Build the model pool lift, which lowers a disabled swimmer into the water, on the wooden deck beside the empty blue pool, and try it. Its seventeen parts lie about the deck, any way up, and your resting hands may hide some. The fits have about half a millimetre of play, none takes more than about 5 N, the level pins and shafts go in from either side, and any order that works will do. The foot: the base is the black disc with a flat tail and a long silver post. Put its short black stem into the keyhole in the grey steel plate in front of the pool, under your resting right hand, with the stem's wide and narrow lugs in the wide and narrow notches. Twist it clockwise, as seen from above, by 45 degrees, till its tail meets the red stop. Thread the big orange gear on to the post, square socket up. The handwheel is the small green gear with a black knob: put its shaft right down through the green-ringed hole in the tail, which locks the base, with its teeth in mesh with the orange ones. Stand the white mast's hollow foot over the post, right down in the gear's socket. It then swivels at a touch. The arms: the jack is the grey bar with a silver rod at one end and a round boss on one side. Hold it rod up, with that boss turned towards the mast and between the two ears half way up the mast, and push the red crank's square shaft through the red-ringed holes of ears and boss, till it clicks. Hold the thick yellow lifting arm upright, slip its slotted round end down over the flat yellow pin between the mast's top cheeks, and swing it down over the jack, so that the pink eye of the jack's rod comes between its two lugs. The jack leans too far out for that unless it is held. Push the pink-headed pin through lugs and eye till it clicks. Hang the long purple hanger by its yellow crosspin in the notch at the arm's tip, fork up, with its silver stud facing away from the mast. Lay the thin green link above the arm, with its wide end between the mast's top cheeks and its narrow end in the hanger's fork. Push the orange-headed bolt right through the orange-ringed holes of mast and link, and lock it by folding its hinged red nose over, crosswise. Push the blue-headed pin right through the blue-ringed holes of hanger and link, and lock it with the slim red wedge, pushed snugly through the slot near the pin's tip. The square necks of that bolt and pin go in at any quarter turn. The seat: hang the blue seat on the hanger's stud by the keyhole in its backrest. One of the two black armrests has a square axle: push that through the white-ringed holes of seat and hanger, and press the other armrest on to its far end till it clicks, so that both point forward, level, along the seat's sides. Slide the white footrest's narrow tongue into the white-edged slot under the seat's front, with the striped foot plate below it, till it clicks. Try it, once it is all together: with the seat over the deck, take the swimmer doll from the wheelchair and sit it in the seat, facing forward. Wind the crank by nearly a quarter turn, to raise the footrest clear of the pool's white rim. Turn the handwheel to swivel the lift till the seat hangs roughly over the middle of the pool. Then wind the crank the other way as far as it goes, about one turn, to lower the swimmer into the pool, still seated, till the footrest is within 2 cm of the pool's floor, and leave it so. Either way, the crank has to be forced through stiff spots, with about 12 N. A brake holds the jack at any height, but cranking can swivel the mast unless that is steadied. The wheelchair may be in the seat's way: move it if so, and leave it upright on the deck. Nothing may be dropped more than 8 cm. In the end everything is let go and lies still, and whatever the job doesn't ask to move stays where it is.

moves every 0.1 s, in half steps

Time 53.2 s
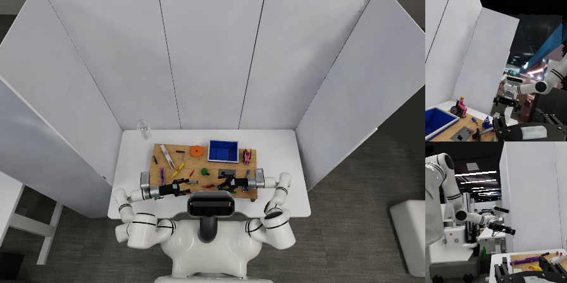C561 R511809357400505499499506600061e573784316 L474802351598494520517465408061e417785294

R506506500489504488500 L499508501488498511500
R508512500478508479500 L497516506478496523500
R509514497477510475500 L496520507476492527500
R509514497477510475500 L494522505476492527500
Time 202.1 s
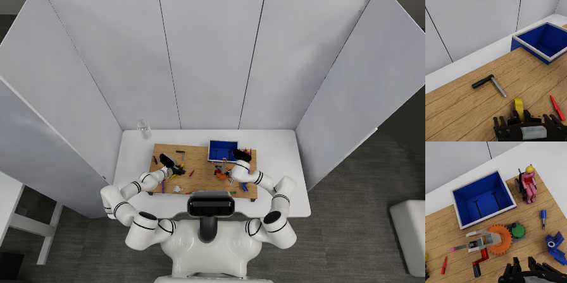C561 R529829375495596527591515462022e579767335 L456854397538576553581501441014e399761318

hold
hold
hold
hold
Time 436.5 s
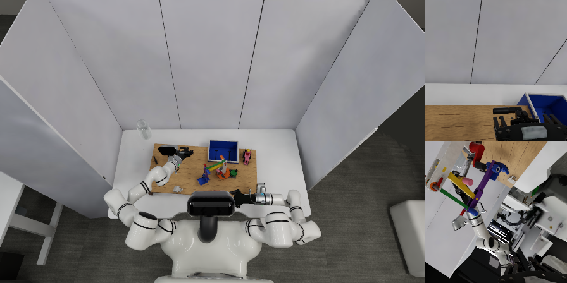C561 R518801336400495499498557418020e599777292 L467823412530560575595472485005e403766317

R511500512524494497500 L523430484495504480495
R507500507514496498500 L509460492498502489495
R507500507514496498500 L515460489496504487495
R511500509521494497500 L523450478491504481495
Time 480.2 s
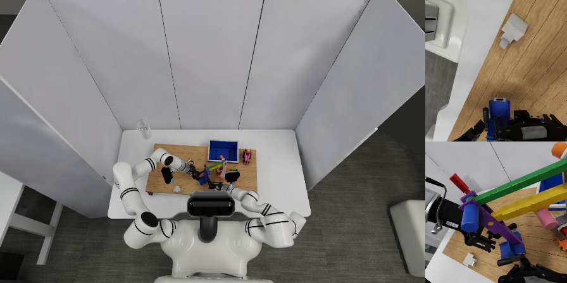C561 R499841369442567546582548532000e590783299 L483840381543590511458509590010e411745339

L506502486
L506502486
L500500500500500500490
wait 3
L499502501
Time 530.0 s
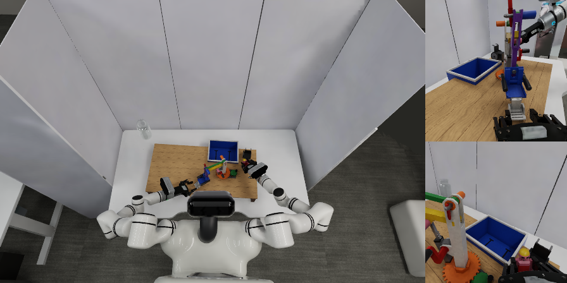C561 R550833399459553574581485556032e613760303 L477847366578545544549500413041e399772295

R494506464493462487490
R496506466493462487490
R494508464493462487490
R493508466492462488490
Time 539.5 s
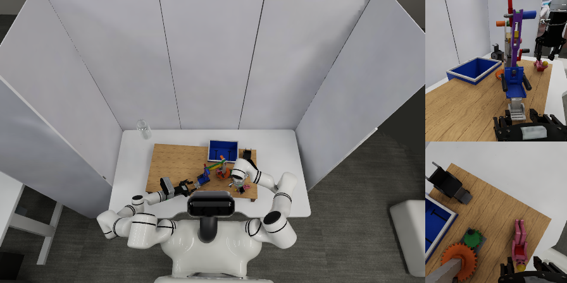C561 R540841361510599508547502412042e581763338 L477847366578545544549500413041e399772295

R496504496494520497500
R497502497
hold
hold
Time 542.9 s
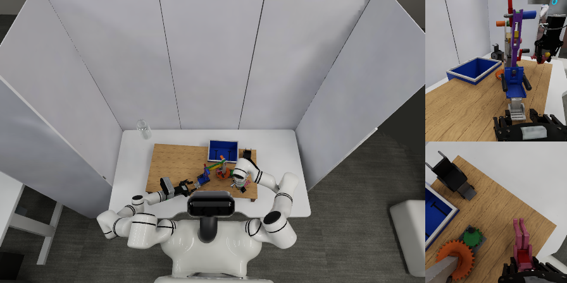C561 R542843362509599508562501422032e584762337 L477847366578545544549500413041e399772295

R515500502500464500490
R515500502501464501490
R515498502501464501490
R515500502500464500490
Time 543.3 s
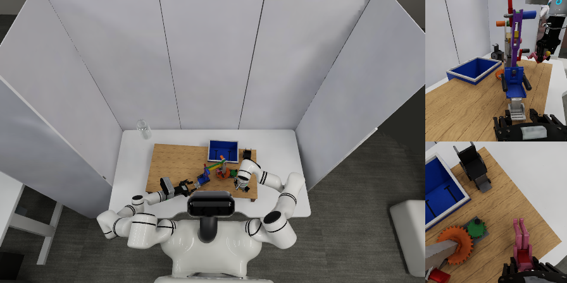C561 R545843363506599510581501442032e589760336 L477847366578545544549500413041e399772295

R515500502501464499490
R515500502501464499490
R515500502500464500490
R515500502500464500490
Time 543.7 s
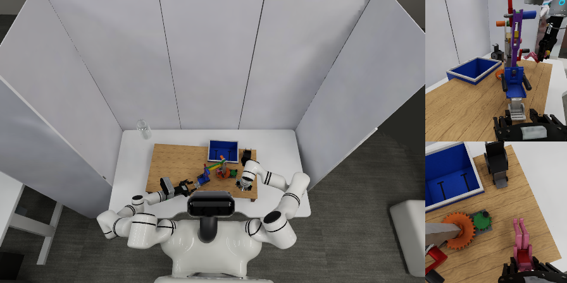C561 R547843363503599512594501467032e594756335 L477847366578545544549500413041e399772295

R514500501500466500490e523492487
R514498501500464500490e522492488
R514500501500464500490
R514500501500466500490
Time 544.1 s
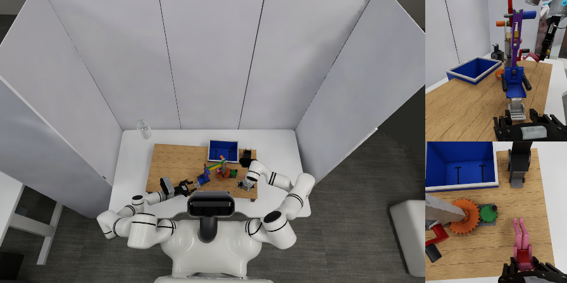C561 R550843364500599512600501494032e598754333 L477847366578545544549500413041e399772295

R514500501500466500490
R514500501500464500490
R515500502500464500490
R515500502500464500490
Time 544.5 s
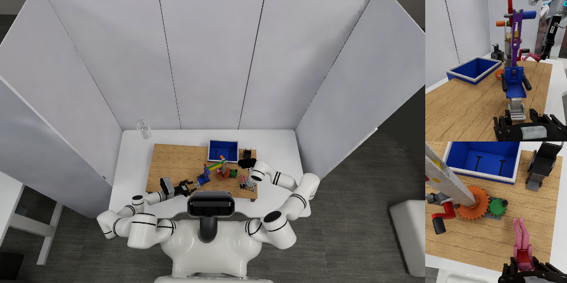C561 R552843364497599512597501523032e601750332 L477847366578545544549500413041e399772295

R517500501500466500490
R517500501500466500490
R517500501500466500490
R517500501500466500490
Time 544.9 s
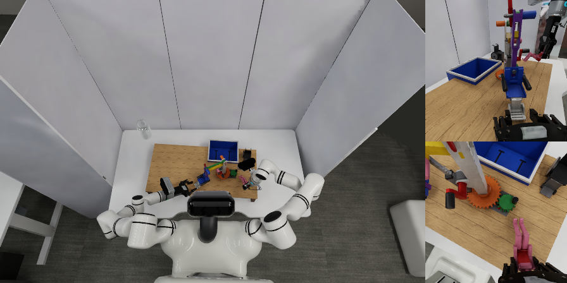C561 R554843365493599511588501548032e604747330 L477847366578545544549500413041e399772295

R517500501500464500490
R515500502500464500490
R515500502500466500490
R515500502500466500490
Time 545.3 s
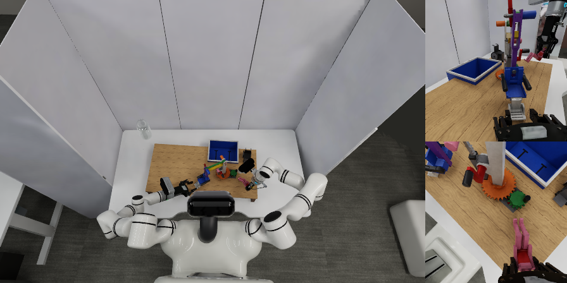C561 R557843365491599509570501571032e606744330 L477847366578545544549500413041e399772295

R514510501500468500490
R514520501499470499490
R509514497499484499490
R499512499
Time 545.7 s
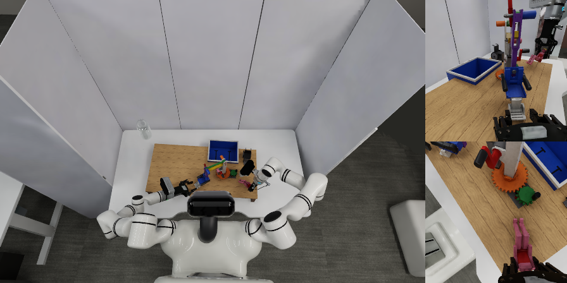C561 R559846365490599507558500582032e607744329 L477847366578545544549500413041e399772295

R496514498
R499516499
R500514497500498500490
R499510499
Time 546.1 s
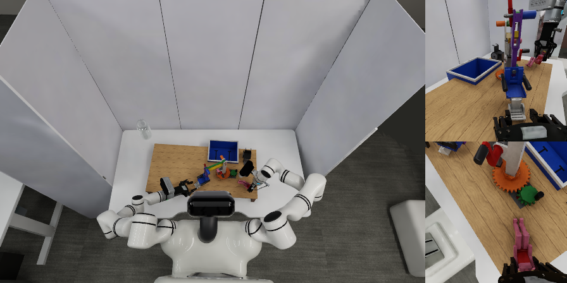C561 R559848365490599507557500582032e606746329 L477847366578545544549500413041e399772295

R500510497
R500512500
R500512497
R499508499
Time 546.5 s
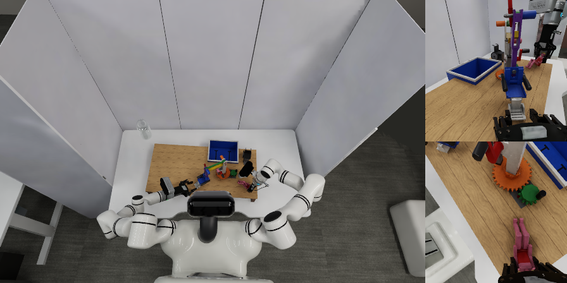C561 R559850365490599507557500582032e605747329 L477847366578545544549500413041e399772295

R500504497
hold
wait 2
R500502497500500500514
R500500497500500500512
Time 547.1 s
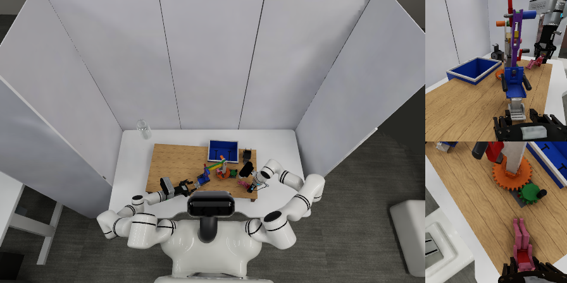C561 R559851365490599507557500582037e606747329 L477847366578545544549500413041e399772295

R499500499500500500510
R500498500
R503480497
R504462496
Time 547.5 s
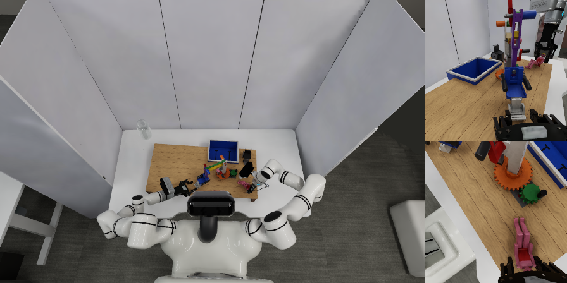C561 R559848364490599507557500582043e606746329 L477847366578545544549500413041e399772295

R506452500
R508448500
R506468500
R504490502
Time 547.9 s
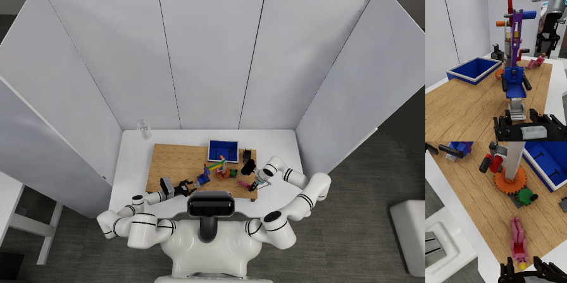C561 R560841364490599507557500582043e608741329 L477847366578545544549500413041e399772295

hold
hold
R482500522499514499500
R464500544494530497500
R450500558494532497500
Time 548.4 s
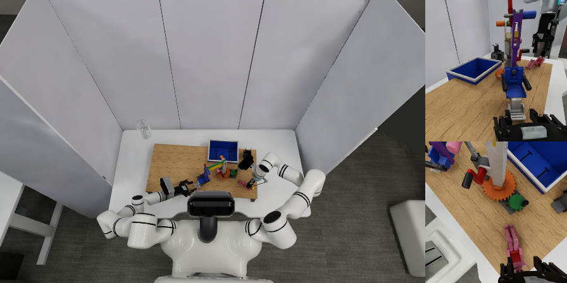C561 R557841370493600506569501573043e602742334 L477847366578545544549500413041e399772295

R447502558494534497500
R446502556494534497477
R449502551494530497477
R462500530496518498485
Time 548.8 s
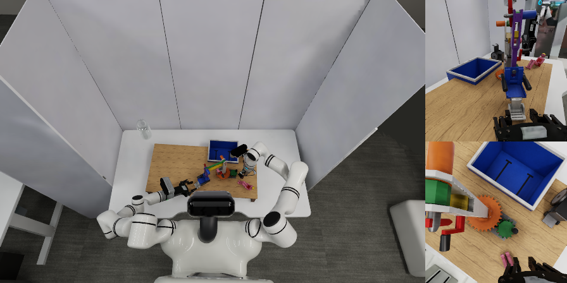C561 R548842381497600504584501555021e589745343 L477847366578545544549500413041e399772295

R469500523496516498500
R475502526496518498500
R472500526499516499500
R475500518499514499500
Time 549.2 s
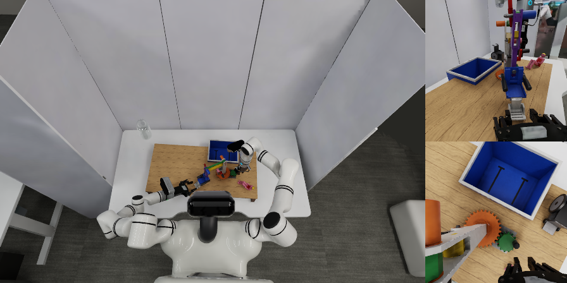C561 R544842386499600502590500544020e580745347 L477847366578545544549500413041e399772295

R484500512497508500500
R487500509497506500500
R487500509499508499500
R486500508500506500500
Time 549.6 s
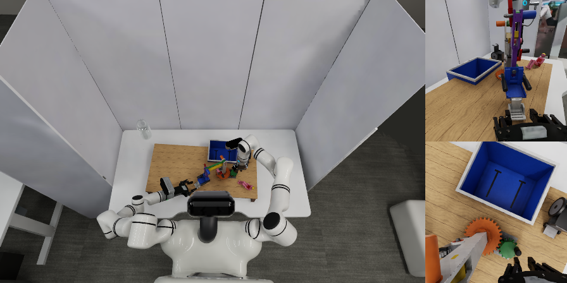C561 R542842388500600501592500539020e575746349 L477847366578545544549500413041e399772295

R488500508499506501500
R490500510499506501500
R490500510499506499500
R490500507
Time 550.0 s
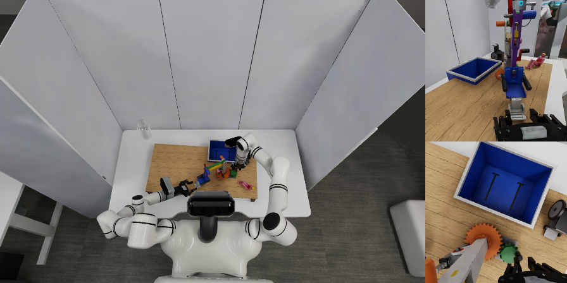C561 R540842390500600500594500535020e572746349 L477847366578545544549500413041e399772295

R491500503
R494500500
hold
hold
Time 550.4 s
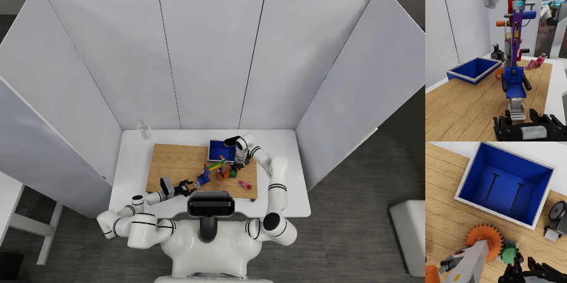C561 R540842391500600500594500535020e570746350 L477847366578545544549500413041e399772295

hold
R496510498499504501500
R496520498499506501500
R496520498
R499518499500502500500
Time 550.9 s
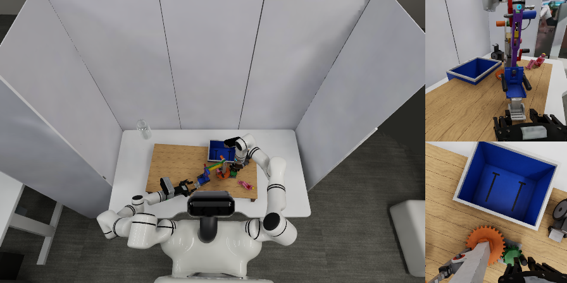C561 R539845391499600500595501533020e569747349 L477847366578545544549500413041e399772295

R503516500
R503516500
R503512500
R501510499
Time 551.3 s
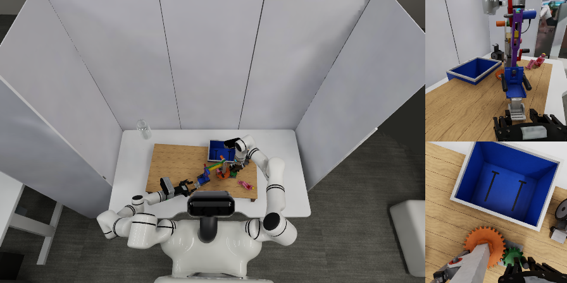C561 R539847391499600500595501532020e568749349 L477847366578545544549500413041e399772295

R503512500
R503512500
R503508500500502500493
R503506500500502500493
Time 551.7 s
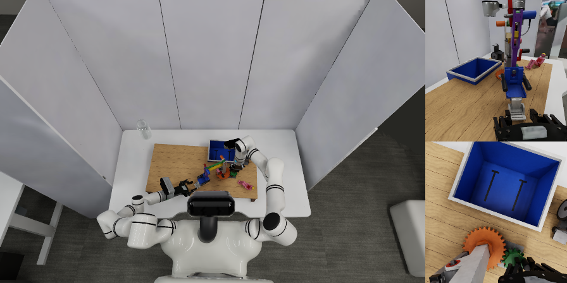C561 R539849391499600500595501532016e567749349 L477847366578545544549500413041e399772295

R503504500500502500482
R500502500500500500486
R499502499500500500488
R499502499500500500488
R497500500500500500488
R499500499
hold
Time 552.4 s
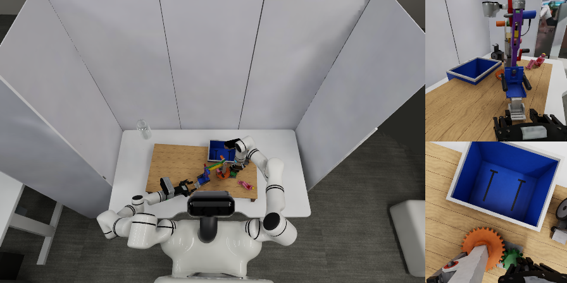C561 R539849391500600500595500531012e567750349 L477847366578545544549500413041e399772295

hold
hold
R500500497
R500500494
R500500489
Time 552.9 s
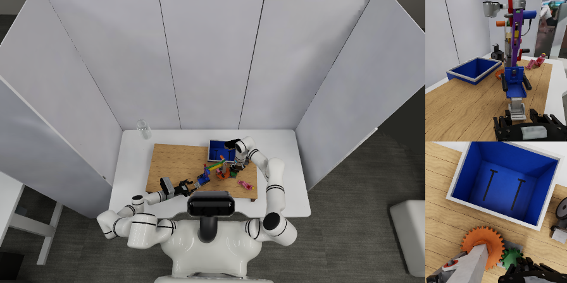C561 R539849390500600500595500531012e568750349 L477847366578545544549500413041e399772295

R501500486
R500500489
R498500489
R496500490
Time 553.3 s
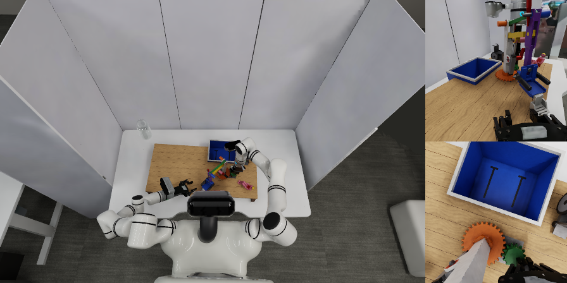C561 R539849388500600500595500531012e570750348 L477847366578545544549500413041e399772295

R496500493
R496500496
R496500496
hold
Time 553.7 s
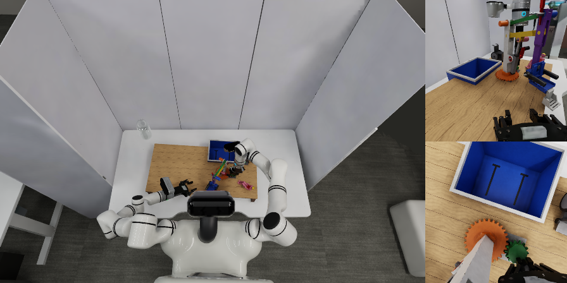C561 R539850386500600499595501531012e571750348 L477847366578545544549500413041e399772295

hold
hold
hold
hold
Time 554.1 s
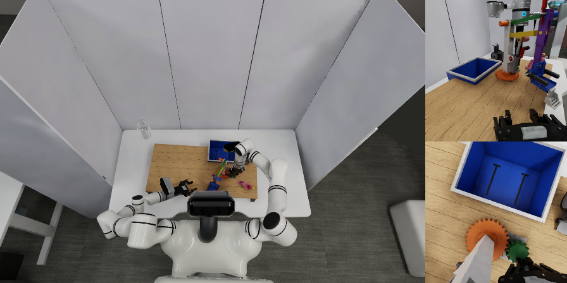C561 R538850386500600499595501531012e571750348 L477847366578545544549500413041e399772295

hold
hold
R501498501503500500514
R503498500503500500508
R503498500500500500506
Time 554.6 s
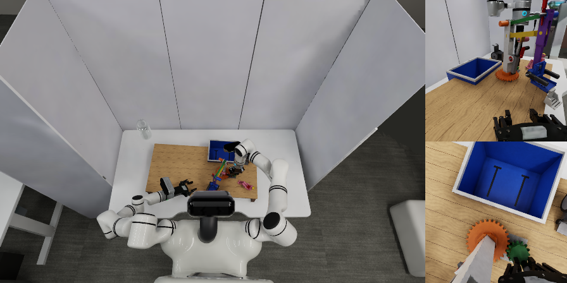C561 R538849386499600501595501531020e572750348 L477847366578545544549500413041e399772295

R506498497
R503498497
R502498496
hold
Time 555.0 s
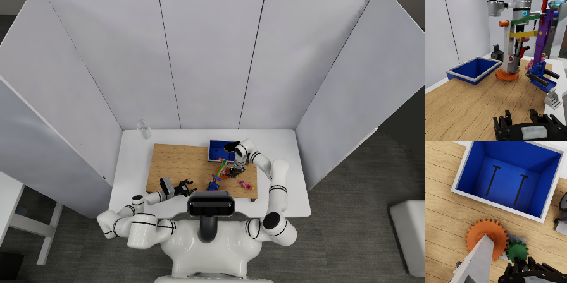C561 R539849386499600500595501531020e573750348 L477847366578545544549500413041e399772295

hold
hold
R501476499
R501452499499504501500
R509448497497518506500
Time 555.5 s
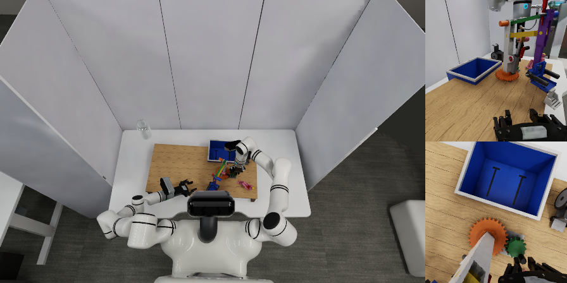C561 R538843385498600499596502528020e575747348 L477847366578545544549500413041e399772295

R514458492494530508500
R520470487491534508524
R517476486493534510524
R517480486493536510515
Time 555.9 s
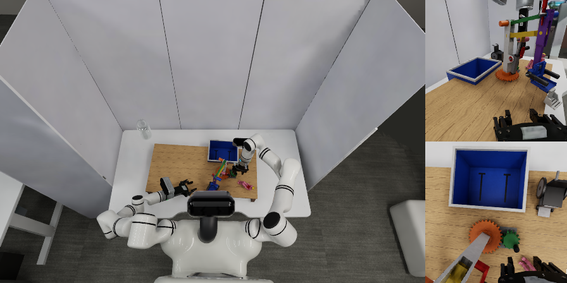C561 R541837383490599495599510503042e582745346 L477847366578545544549500413041e399772295

R517480486493536510500
R517478486493534510500
R517478486493534510500
R519478485493536510500
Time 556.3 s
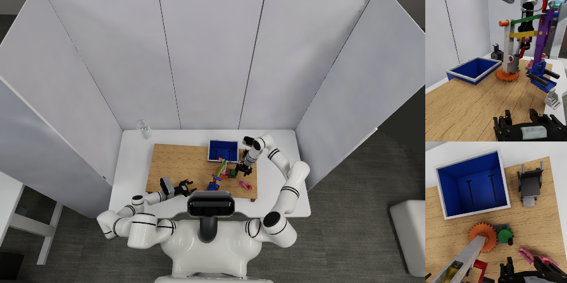C561 R544832380481598494596517476043e590744343 L477847366578545544549500413041e399772295

R519480485493536510500
R519480485493534510500e536508474
R517480486493534510500e535510473
R519486485491536508500
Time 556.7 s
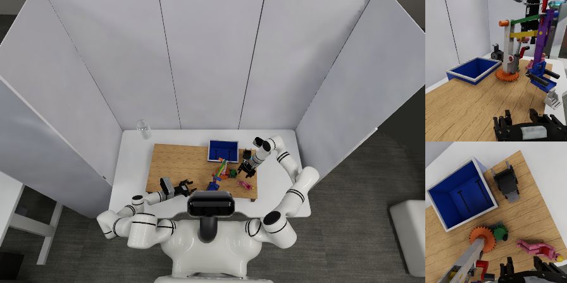C561 R546828378473596494585521451043e597745338 L477847366578545544549500413041e399772295

R518486484490536510500
R516488485491534511500
R516490488493534510500
R517494486493536510500
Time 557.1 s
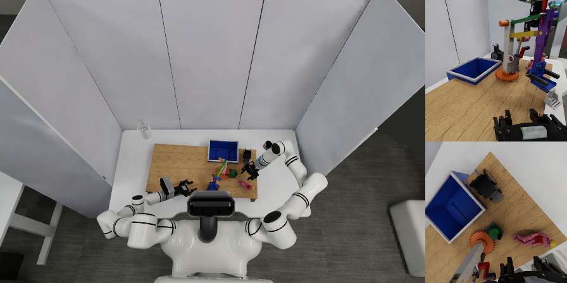C561 R549825375464593496567523430043e604745331 L477847366578545544549500413041e399772295

R516496488493536510500
R517502486493536510500
R515504486494534511500
R518508484493534510500
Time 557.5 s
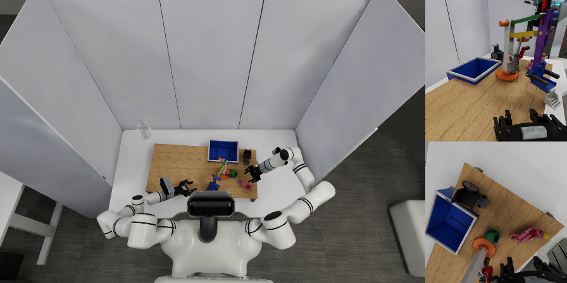C561 R552825372457590502545523414043e610747323 L477847366578545544549500413041e399772295

R516508485493536510500
R515512486493536510500
R516516485493536510500
R516518485493536510500e512526448
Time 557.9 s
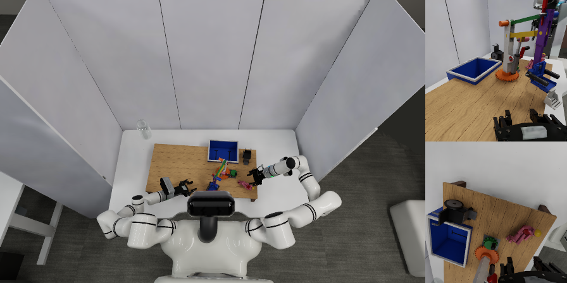C561 R555828370452587509519520404043e614750313 L477847366578545544549500413041e399772295

R516520485491536511500e509526448
R512526483491534511500
R512524483493534510500
R513522485493536510500
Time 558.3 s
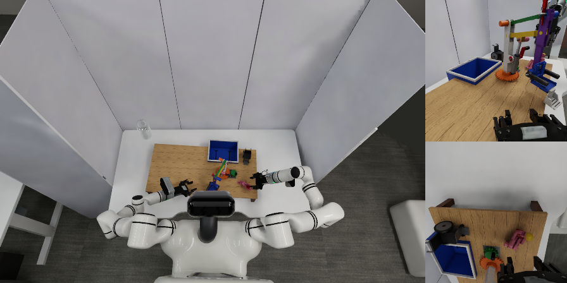C561 R558832367449584517492515401043e616754303 L477847366578545544549500413041e399772295

R515522486493536510500
R515522486494536511500
R513522485494536511500
R509516489496520507500
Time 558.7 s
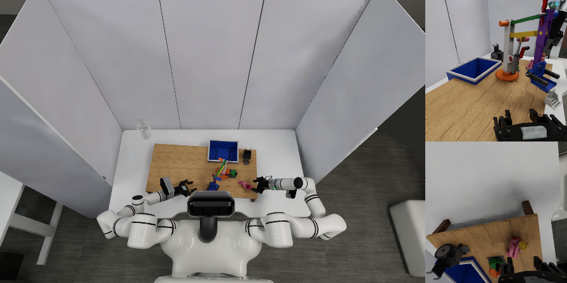C561 R561836364448582525468509406043e616756293 L477847366578545544549500413041e399772295

R506512492496516504500
R507512496496522507500
R507514490496522507500
R504508493497514503500
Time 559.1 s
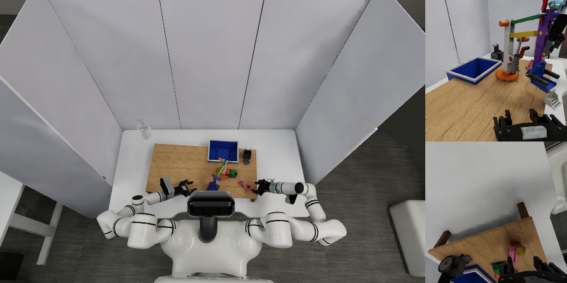C561 R562838363449581530455504411043e616758288 L477847366578545544549500413041e399772295

R503506494499510501500
R504508496498512504500
R506512495497514506500
R506510495497516506500
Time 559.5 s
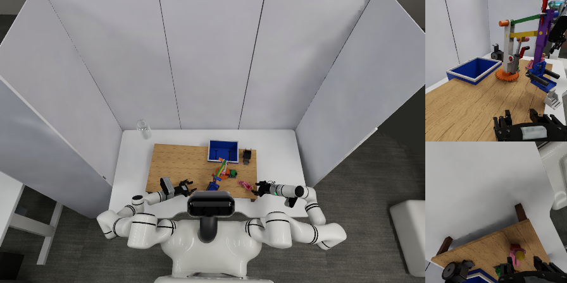C561 R563840362450580533447501415043e615759285 L477847366578545544549500413041e399772295

R504508496497514503500
R503506497499508501500
hold
hold
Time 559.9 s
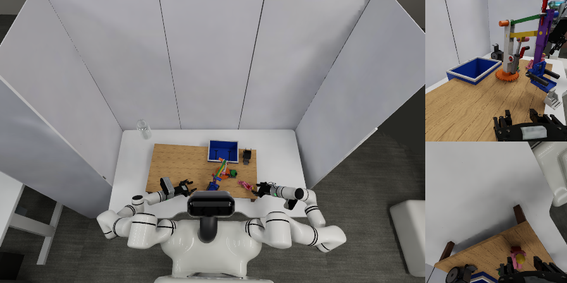C561 R564840362450580535443500418043e615759283 L477847366578545544549500413041e399772295

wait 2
R491510505500496500500
R483520511501492501500
R484514509501494501500
R486512508
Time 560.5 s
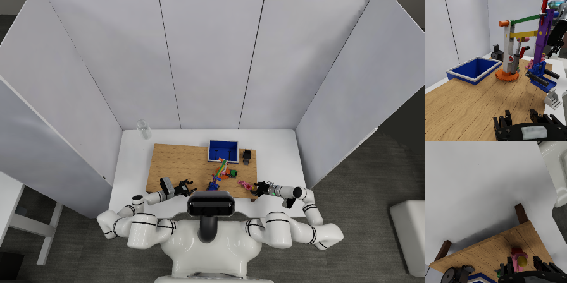C561 R561843363449579533445500416043e613762286 L477847366578545544549500413041e399772295

R488514508
R488514508500498500500
R490512507
R493510507
